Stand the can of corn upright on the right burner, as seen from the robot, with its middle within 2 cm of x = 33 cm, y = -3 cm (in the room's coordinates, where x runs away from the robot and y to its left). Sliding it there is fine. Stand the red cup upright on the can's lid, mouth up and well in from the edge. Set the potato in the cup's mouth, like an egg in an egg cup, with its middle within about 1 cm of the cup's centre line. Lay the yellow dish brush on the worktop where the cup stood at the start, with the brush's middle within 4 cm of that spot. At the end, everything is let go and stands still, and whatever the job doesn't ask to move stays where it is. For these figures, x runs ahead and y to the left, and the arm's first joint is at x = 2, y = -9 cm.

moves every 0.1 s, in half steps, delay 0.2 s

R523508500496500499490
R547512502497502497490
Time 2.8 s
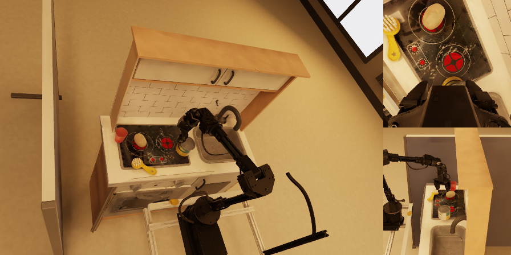C548 R574694393493599515479513403051

R563520505495506496493
R571524507492506498500
R556518507494506498500
R556518507494506498500
R561520506493504496500
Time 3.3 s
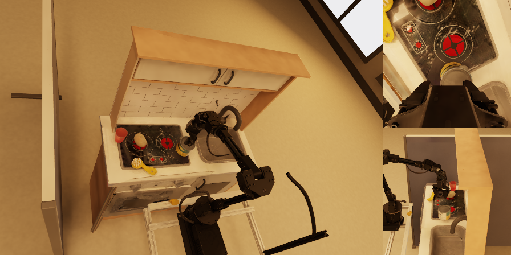C548 R584698394496599510480509402044

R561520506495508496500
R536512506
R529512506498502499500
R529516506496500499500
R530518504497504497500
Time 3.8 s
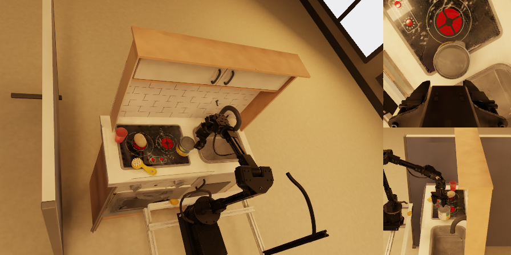C548 R597703395499600504476503403044

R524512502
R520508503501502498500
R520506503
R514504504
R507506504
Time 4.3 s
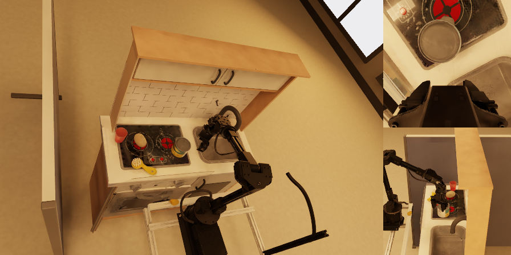C548 R601706395499600501474500403044

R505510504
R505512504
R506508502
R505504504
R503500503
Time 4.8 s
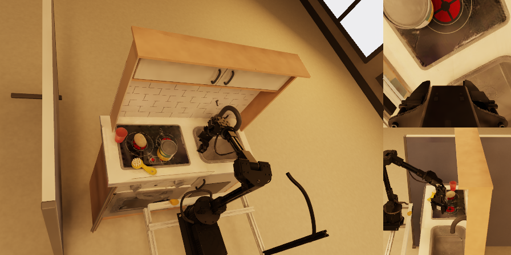C548 R602709395500600500474500404044

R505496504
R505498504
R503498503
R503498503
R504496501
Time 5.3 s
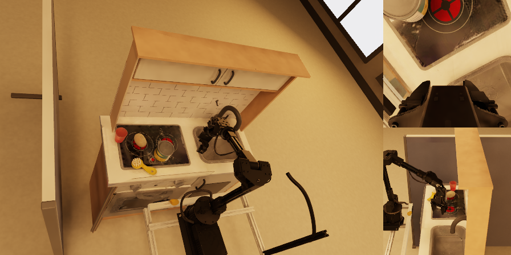C548 R602710395500600500474500403044

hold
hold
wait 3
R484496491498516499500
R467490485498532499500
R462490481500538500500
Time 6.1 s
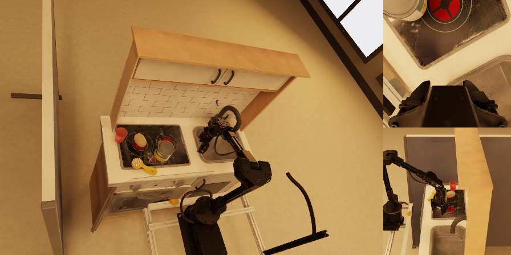C548 R603710395500600501472500404044

R458492478500534500500
R460492479500534500500
R460494479500536500500
R463494477498536499500
R461494477498534499500
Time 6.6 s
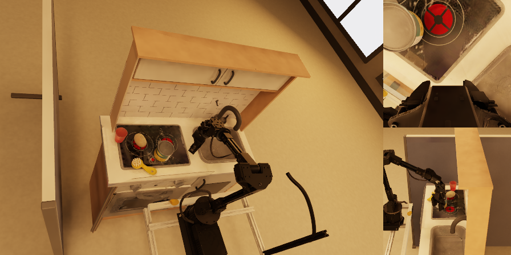C548 R595709392499600500440500420044

R462494479500536500500
R461494477500534500500
R463494475501534498500
R465494476499534498500
R465494476498534499500
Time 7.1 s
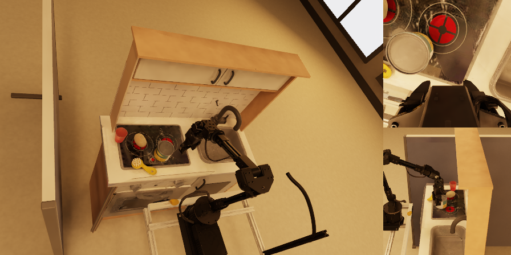C548 R586708387499600500416499446044

R463494477500536500500
R462494481500534500500
R459494485500534500500
R459494483501536498500
R462498479499534498500
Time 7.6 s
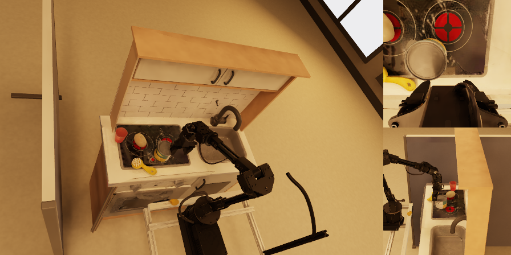C548 R579707383499600499403499475044

R462498479500534500500
R463498477500534500500
R475498485500518500500
R478502490501514498500
R476506489499524498500
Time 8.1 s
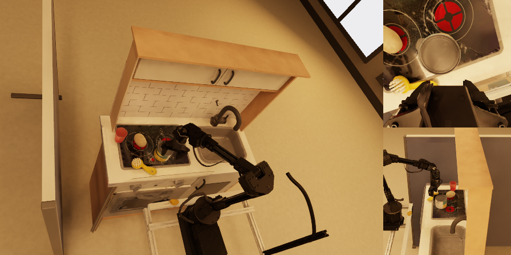C548 R570707377499600500401499511044

R474508489499520498500
R482504491500512500500
R491506494
R497510497
R499514496
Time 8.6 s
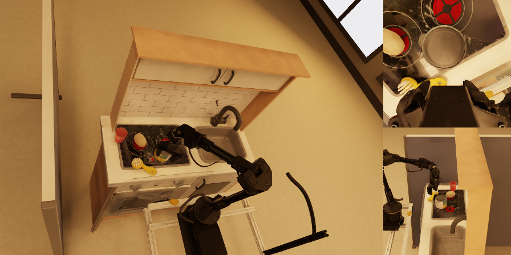C548 R566708375500600498403501526044

R500516494
R500514494
R499508496
R499504498
R497504497
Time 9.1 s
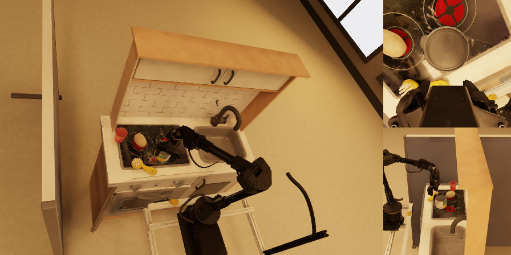C548 R566709376498600501403498526044

R497504497
R497502497
R497502497
R499502498
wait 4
R498522499
R496546499500502500500
R504554501
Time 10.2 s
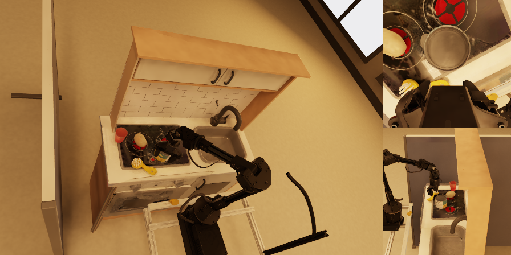C548 R565710376498600501404498526044

R511548507
R510526524
R509508536
R513500545
R514498549
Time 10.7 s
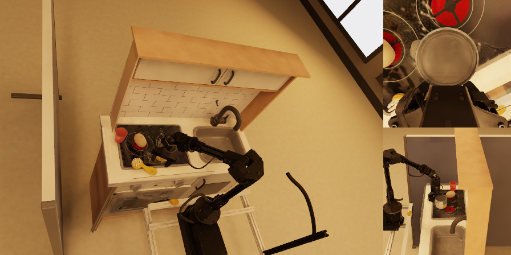C548 R566721377500600500404500527044

R517500546
R516500540
R514500533
R511498522
R509498519
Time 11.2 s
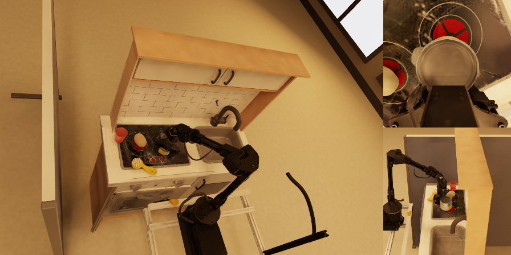C548 R568721387500600501404500527044

R508500517
R509500519
R510498517
R510498517
R510498517
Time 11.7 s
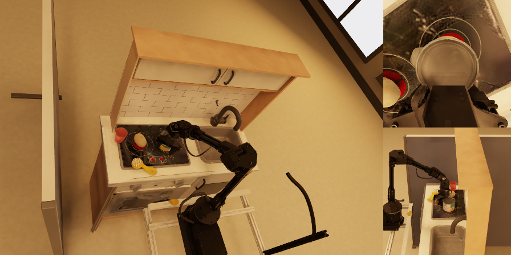C548 R569721391500600501404500527044

R507500512
R507500506
R505498504
R505498504
R505498504
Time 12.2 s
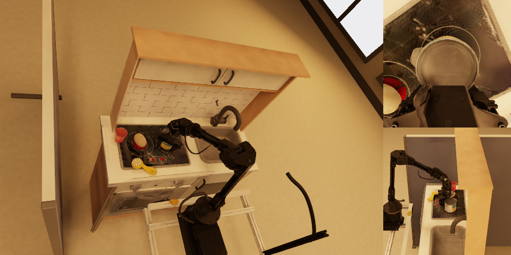C548 R570721393500600500404500528044

R505498504
R503498503
hold
hold
hold
hold
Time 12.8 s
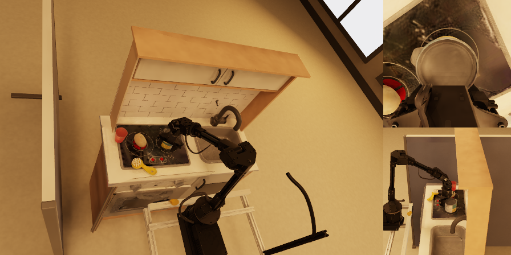C548 R571721394500600500404500527044

R497482481
R492466462
R469462469504484499508
R445454483513468499508
R433470486515460500506
R430480489516458500500
R428484491516458500500
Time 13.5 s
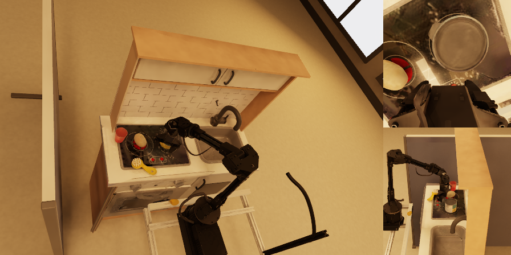C548 R565715389502600501401502516048

R425484494514458502500
R426484497514458504500
R427488501514456502500
R428490505514458504500
R428488507513458506500
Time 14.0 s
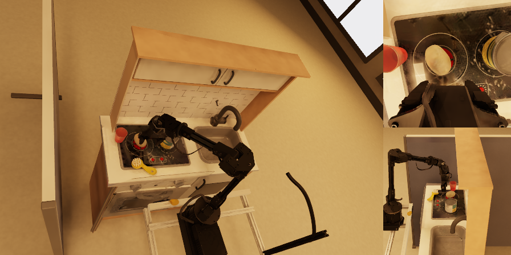C548 R549710389497599513402500482048

R430490512513458506500
R434494513513462506500
R455498506509476505500
R465502507507480504500
R464504511507478504500
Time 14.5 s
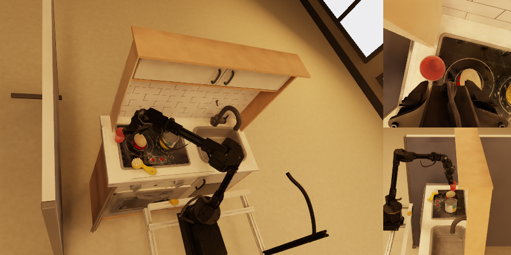C548 R534707393488597521413499451048

R464506509505480504500
R472506505505482504500
R479502501503488505500
R489506495501496504500
R491510494
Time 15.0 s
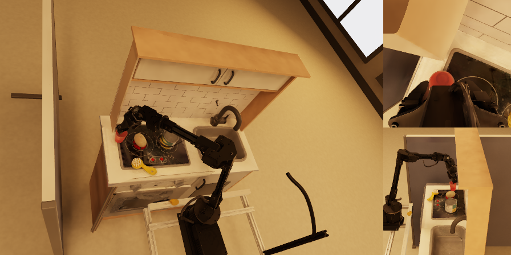C548 R528708396483596523422501438048

R496514491
R496514491
R498516491
R497514489
R496506491
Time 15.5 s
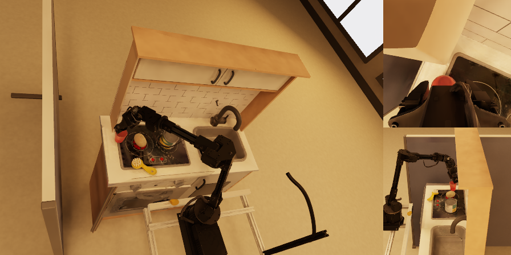C548 R526709397480595524423500437048

R494502492
R494500492
R494502492
R496502493
R495502495
hold
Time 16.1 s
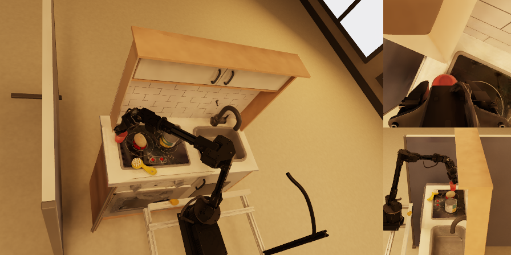C548 R526710396480595524423500436048

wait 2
R500510500
R500520500
R505526504
R507528506
R509524506
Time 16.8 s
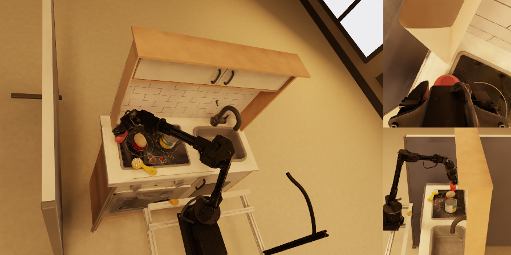C548 R526712395478595524424499435048

R509524506
R505514505
R503510503
R503504503501500498481
R505504504501502498481
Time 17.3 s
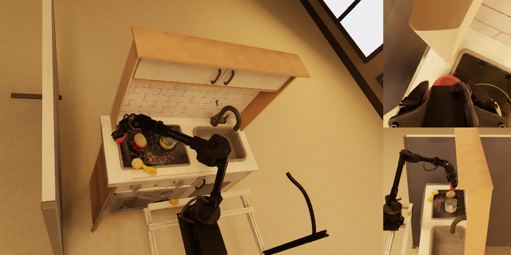C548 R526718395479595524424499435048

R505502504500502500487
R505500504500500500489
R505502504500500500489
R505502504498502499489
R501472504
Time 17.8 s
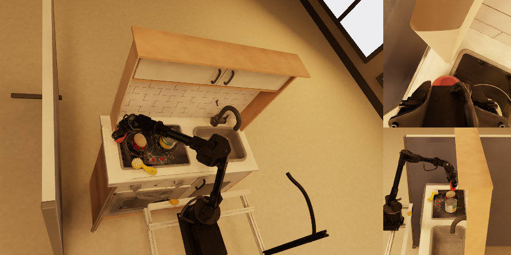C548 R525718395478595524424499435042

R498442506
R521426508
R544424508
R533446507
R513476506
R502492501
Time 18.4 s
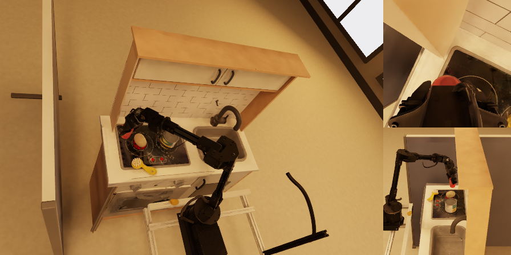C548 R529709395481596523424500435042

hold
hold
hold
hold
hold
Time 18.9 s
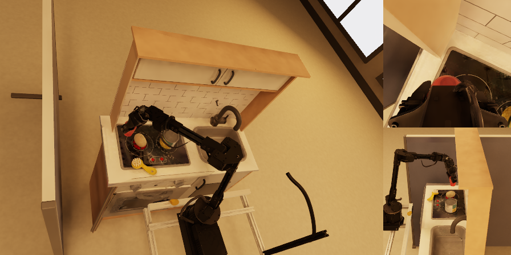C548 R531706396479595524424499435042

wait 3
R524490504
R547480509
R565478513
R571478515
R561486512
R558488514
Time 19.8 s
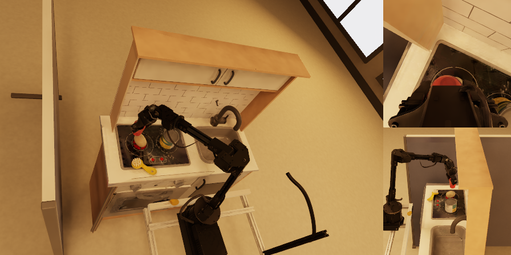C548 R541704398480595522424500434042

R567488514
R563490513
R565492513
R567494514
R563494513
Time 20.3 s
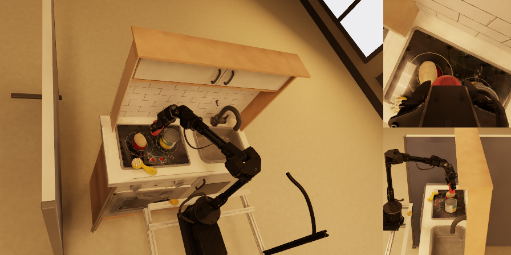C548 R556702401480596522424499434042

R553498512
R543504510
R537506508
R528502505
R520500503
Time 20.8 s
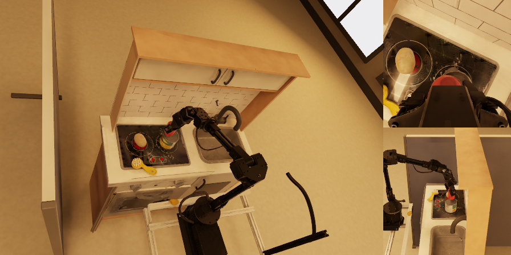C548 R569702403480596521424499435042

R510504503
R501510502
R499514502
R499514502
R500516500
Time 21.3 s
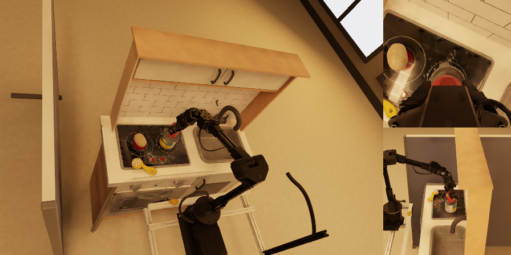C548 R573703404480596522424499435042

R500510500
R500506500
hold
hold
hold
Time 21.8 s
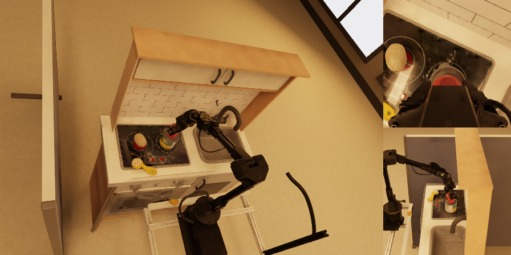C548 R573705404480595523424499435042

R500502500502500499514
R500500500502500501510
R498500499500500500508
hold
hold
hold
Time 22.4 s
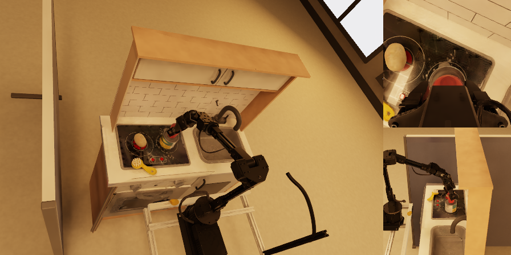C548 R573705404479595524424500435048

R499472504
R498448506
R491430502499498498500
R486420496497498495500
R461442489497500495500
R434474482496498493500
R439492481494494492500
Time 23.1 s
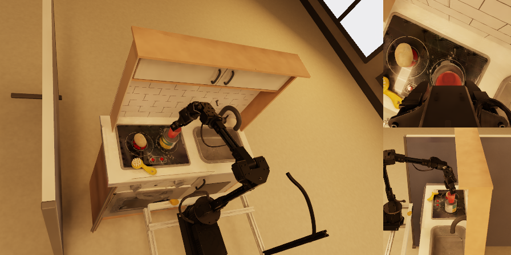C548 R572694403483597519423498436048

R442514484493494494500
R442536486492498492500
R442540486492496492500
R446546485492496492500
R448554484492496492500
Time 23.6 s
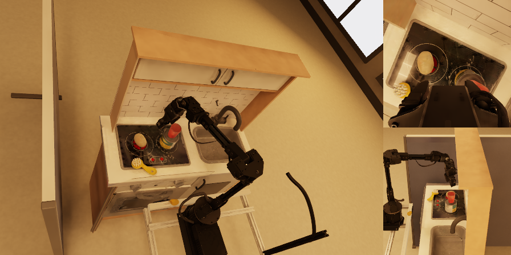C548 R558694400487598514424499435048

R454554485494496492500
R466548489493498494500
R477542494495498495500
R485538496
R487530494497500497500
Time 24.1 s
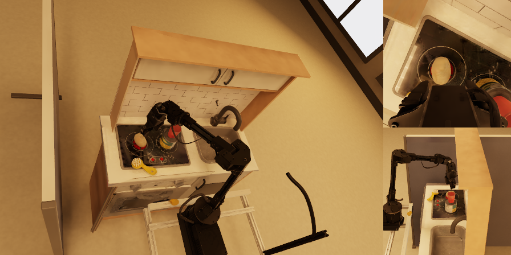C548 R549704397492599508426499433048

R489524495
R491518495
R493516494
R497516495
R500518494
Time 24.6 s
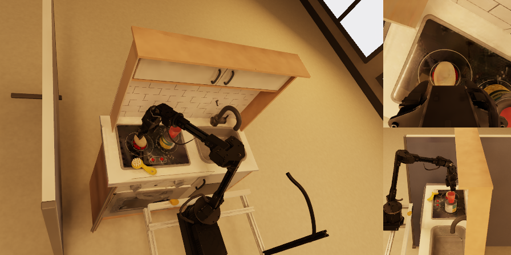C548 R546711397493600506426499433048

R498518493
R498516491
R498512493
R497506495
R499504498
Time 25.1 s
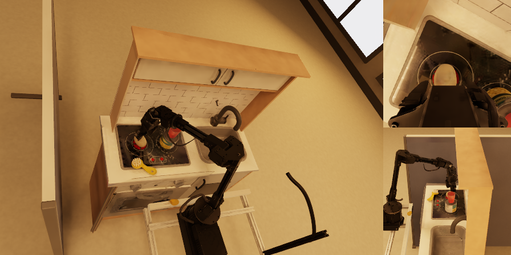C548 R546713397492599508426499433048

R499504498
R497504497
R499504498
hold
hold
hold
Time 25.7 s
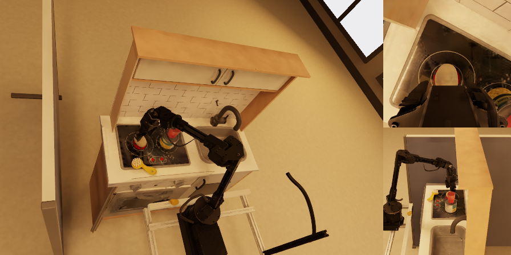C548 R545713396492599507426499433048

R500514500501498498500
R500526500
R501534498
R501536498
R502534499
R502530499
R500520500
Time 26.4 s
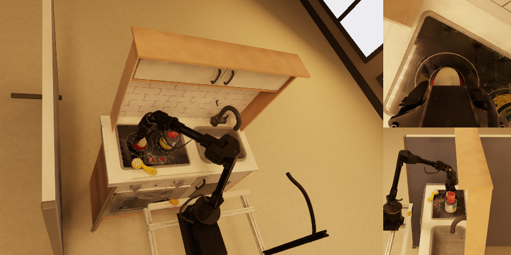C548 R545720396493599508426500433048

R500512500
R500506500498500499478
R502502501500500500478
R500500500500500500485
R500498500500500500489
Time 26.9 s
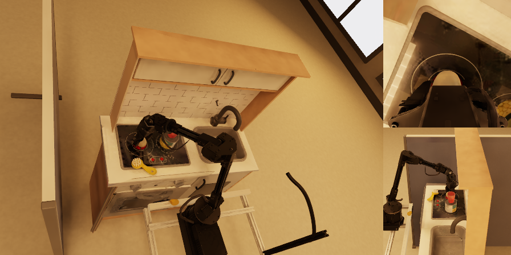C548 R545724396494600507426500433040

R500500500500500500489
R500500500500500500489
R499474502
R496448505
R502428507501494502490
R507414512507488506490
R523402515508484508490
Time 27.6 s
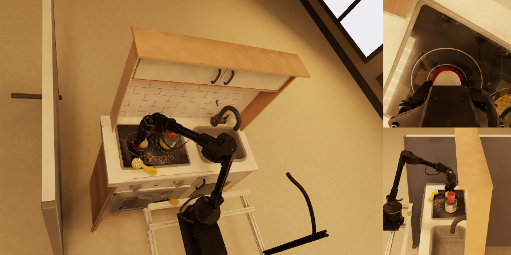C548 R546722395497600503426500433039

R535400518508482508490
R529434516504492507490
R510472509503500505490
R501492502
R501494502
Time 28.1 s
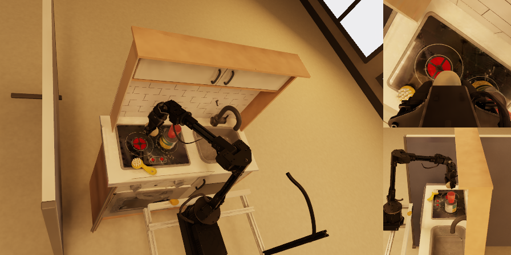C548 R550704397492599508434500425038

R503494503
R503494503
R501496502
hold
R501496502
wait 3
R515474504501490502490
R529446508503478505490
R550452514504480507490
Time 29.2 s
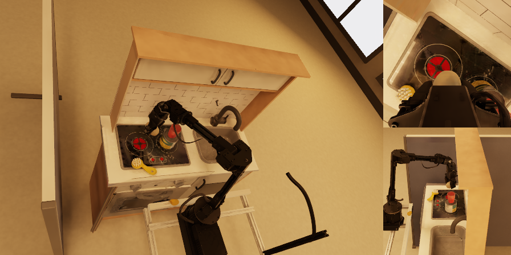C548 R551703397492599507436500423038

R566472516504482507490
R573486514503484505490
R548494507501492502490
R537502508501494502490
R537508508501488502490
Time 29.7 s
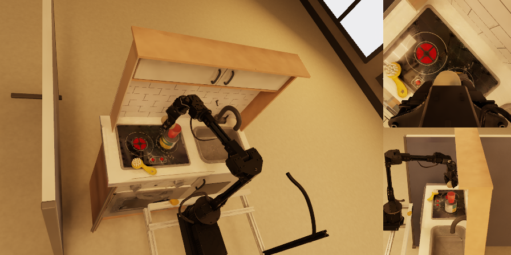C548 R563694402484598509452500412038

R539510511501492502490
R533506509501494502490
R525506507501494502490
R515504506
R507508504
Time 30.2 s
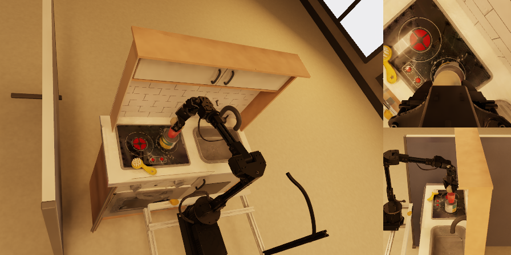C548 R571695403483598507460499408038

R501514502
R498518499
R498518499
R498518501
R498514501
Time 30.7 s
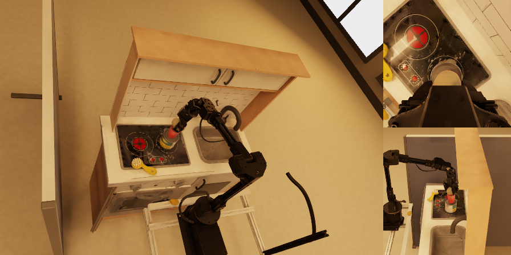C548 R573697404482598507461500408038

R498510499
R498506499
R498504499
R498504499
R498504499
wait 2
